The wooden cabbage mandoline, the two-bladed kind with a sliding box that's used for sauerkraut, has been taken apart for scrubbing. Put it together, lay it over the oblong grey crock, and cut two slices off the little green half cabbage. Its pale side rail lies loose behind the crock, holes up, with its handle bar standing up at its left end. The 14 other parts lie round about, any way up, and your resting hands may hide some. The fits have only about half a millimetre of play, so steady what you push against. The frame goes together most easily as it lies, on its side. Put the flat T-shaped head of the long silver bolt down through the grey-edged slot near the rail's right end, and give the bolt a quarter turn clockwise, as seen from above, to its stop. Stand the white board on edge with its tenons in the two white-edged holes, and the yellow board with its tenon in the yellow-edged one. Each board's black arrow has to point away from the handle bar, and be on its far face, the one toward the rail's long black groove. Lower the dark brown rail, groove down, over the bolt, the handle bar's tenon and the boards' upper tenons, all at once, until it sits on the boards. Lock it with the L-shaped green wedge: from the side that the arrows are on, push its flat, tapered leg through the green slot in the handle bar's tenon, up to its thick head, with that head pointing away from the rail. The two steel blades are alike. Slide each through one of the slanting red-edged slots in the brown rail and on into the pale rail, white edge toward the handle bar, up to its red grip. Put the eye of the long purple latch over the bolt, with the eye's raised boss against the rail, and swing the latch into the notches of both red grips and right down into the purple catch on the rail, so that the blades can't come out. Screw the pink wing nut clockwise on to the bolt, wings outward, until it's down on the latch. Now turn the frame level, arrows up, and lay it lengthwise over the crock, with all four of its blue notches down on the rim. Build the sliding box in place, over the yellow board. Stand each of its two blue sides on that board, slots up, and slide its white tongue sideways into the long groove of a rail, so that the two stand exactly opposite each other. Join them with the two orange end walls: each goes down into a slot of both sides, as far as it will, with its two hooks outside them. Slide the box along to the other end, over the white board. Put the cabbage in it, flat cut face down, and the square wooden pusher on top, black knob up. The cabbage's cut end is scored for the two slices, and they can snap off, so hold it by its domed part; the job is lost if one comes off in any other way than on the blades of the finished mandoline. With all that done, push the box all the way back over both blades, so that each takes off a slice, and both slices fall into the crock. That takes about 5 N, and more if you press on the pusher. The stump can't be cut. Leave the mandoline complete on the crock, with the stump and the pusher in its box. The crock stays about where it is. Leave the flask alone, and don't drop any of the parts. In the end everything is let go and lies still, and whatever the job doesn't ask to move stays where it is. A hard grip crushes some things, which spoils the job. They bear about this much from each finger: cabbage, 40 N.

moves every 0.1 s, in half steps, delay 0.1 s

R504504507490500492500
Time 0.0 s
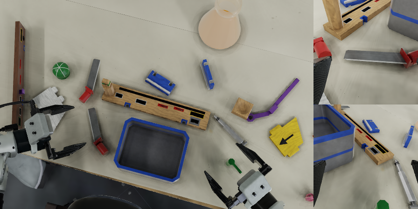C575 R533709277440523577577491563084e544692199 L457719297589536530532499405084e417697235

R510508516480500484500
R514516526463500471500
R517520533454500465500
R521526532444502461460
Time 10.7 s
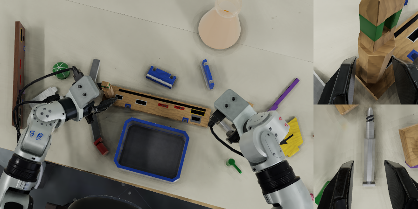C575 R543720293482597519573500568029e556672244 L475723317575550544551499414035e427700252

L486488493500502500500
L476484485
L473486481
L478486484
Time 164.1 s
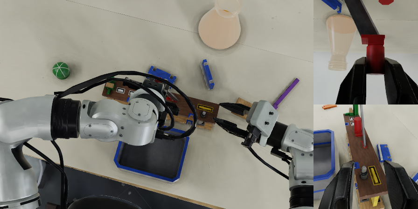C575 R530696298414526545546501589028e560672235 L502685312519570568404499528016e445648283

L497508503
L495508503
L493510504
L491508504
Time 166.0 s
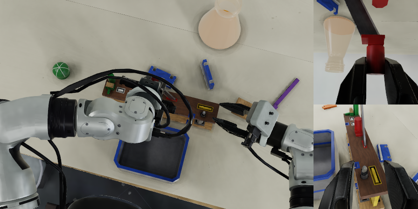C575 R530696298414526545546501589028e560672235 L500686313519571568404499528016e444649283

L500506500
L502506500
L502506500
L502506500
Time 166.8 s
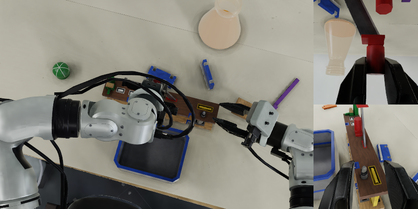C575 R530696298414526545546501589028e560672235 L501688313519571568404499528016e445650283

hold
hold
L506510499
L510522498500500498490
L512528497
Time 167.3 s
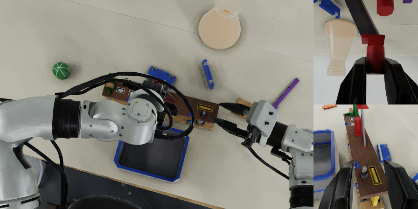C575 R530696298414526545546501589028e560672235 L502689313519571568404499528016e445651283

L514528499
L514530499500498498490
L514530499
L512528499
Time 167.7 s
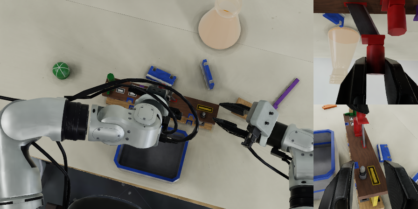C575 R530696298414526545546501589028e560672235 L504695312520571567404500528016e448654284

L512526499500498498490
L508518500
L509514502
L508514500
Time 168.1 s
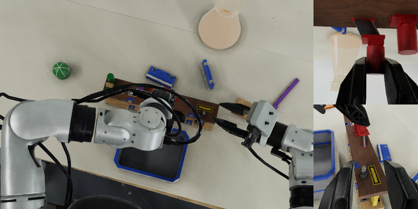C575 R530696298414526545546501589028e560672235 L506699312520571567404501528016e450657284

L506510501
L504506501
L504506501
L504508499
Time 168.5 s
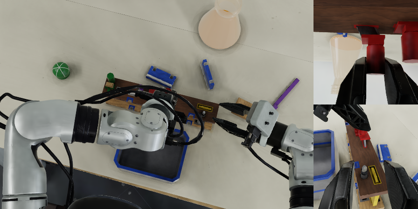C575 R530696298414526545546501589028e560672235 L507701312520571567404501527016e451658285

L504506499
L502504500502498498490
L502504500
hold
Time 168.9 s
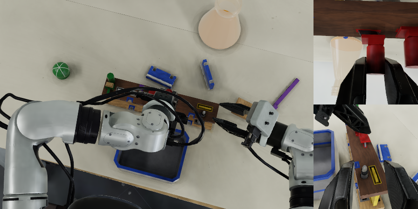C575 R530696298414526545546501589028e560672235 L507702312520571567404502527016e451659285

hold
L502502500
L502502500500500502490
L502502500
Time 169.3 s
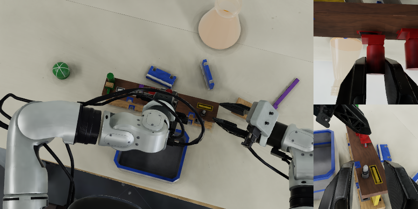C575 R530696298414526545546501589028e560672235 L507703312520571568404502527016e451659285

L502502500499500504490
L502502500
L502504500501500506490
L504504499503502503490
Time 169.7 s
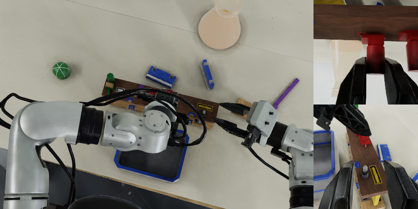C575 R530696298414526545546501589028e560672235 L508703312519571568404500527016e452659285

L505504497502504502490
L503502497
hold
hold
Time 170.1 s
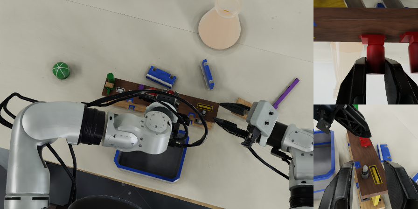C575 R530696298414526545546501589028e560672235 L508704311519571568404499527016e453660285

hold
L500504502498498500490
L501508504498494500490
L502508502498494500490
L500504502
L498504500
L500504498
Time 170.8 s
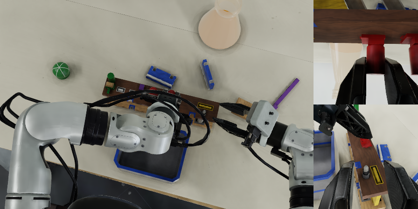C575 R530696298414526545546501589028e560672235 L509704312517571569403499526016e454660284

L500504498
L500504500
L500504500
L498504500
L498504498
L498504498
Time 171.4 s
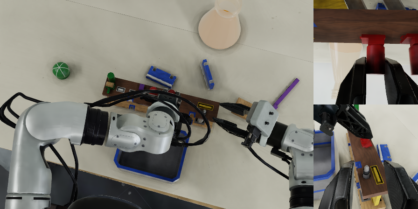C575 R530696298414526545546501589028e560672234 L509704312517571569403499525016e454660284

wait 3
R501494494500510508500 L498504498498500500514
R501486487498518519500 L500502498498500500514
R502476483495532536500 L498496492498500502510
R503466485494542546500 L500480490
R508468488490550549491 L500468480
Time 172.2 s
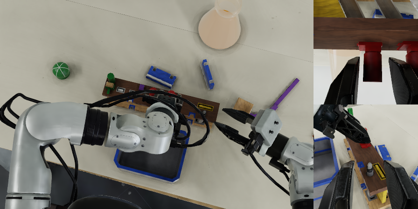C575 R532696295419518556558511581028e562671228 L507705311515572567403498524028e454660284

R511468496490552549491 L500458471
R519478504487552546495 L499452466
R526488509483552543500 L496452462
R536500515476552540500 L498466474
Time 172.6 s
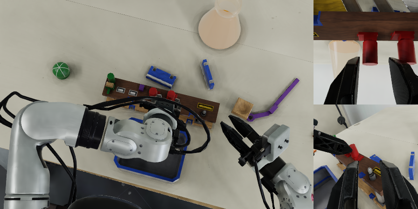C575 R535693294438505579574536556020e563669218 L506700307514572568403497524028e453658284

R541510518470552539500 L501478487
R546520523465550536500e496510482 L504486499e502476498
R548532524458548534500e495518487 L504488501e502474498
R551538528455546528500 L502494500
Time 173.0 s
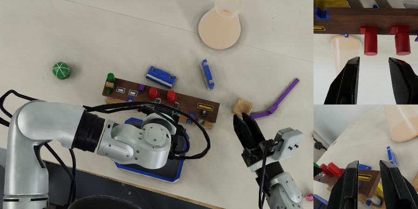C575 R542696297465511593576561521020e562669215 L506697304515572568403498524028e453656284

R552542532450544525500
R558552530447542520500 L502496500
R566554533443540512500 L502496502
R567564526441538501500 L502496502
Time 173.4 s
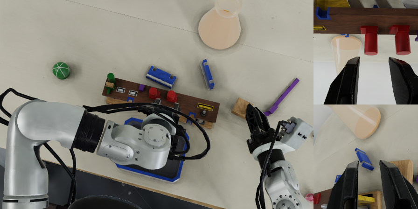C575 R552704304488536593566572481020e559679217 L506697304515572568403498524028e453654284

R563574519437538493500 Le502480498
R559576506440536476500 Le502480498
R546576496441532466500
R530560477455520452500e476526532 L498504498
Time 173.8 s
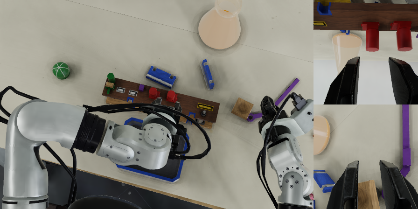C575 R563714308512565575562555443020e556685228 L506696304516571568403498524028e453652284

R518542468466512446500e473534510
R505518466479500451500
R501500475489496457500
R491500488495494477500
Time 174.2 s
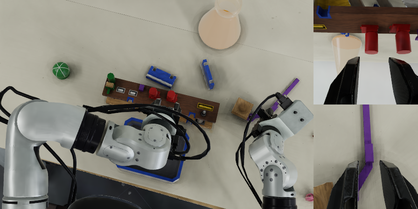C575 R566721303536572559568524430020e553688231 L506697304515572568403498524028e454652284

R493496497499496488500 Le500488498
R494498501 Le500488498
R494500501
R494500501
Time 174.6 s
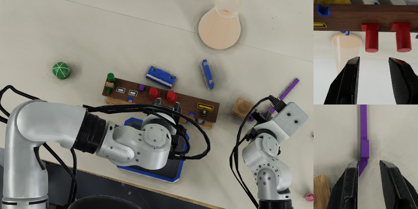C575 R566721301540570559570518431020e553689230 L506696304516571568403498524028e454651284

R494500501
R496500501
hold
hold
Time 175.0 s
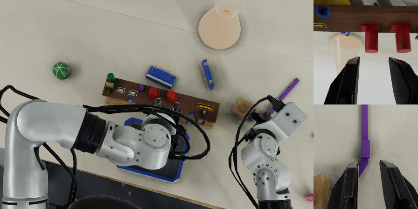C575 R565721301540570559571517432020e553689230 L506696304515572568403498524028e454650284

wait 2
R502510508
R506518517
R507514515
R509512514
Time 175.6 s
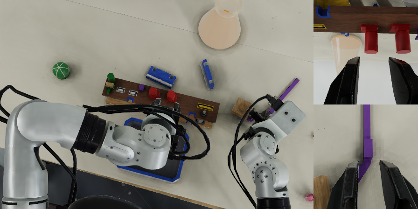C575 R565723303540570559571518432020e552689231 L506697304515572568403498524028e454650284

R509512514
R509512514
R506508511
R506506509
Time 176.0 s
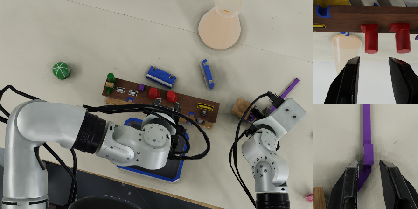C575 R567725305540570559571517432020e551689233 L506697304515572568403498524028e454650284

R507506513
R506506511
R506506511
R506506511
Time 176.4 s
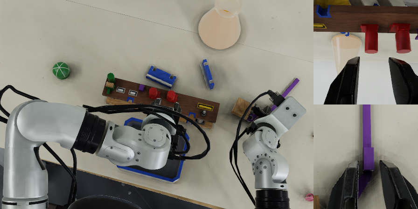C575 R568727306540570559571517432020e551689234 L506697304515572568403498524028e454650284

R504502509500500500481
R501502504500500500481
R498500502500500500492
R498500502500500500492
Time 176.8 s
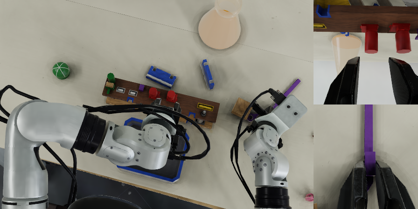C575 R569727307540570559571518432009e551689235 L506697304515572568403498524028e454650284

R498502500500500500492
hold
hold
hold
hold
